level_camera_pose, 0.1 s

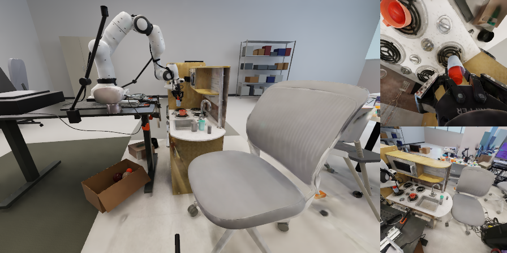R -113 287 1499, 13 97 20, -80 -2 60, 49. Camera 468, 0 35 94, 100 0 0
R472572625513597520420498560049

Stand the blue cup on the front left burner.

R476580626515597520420500561008
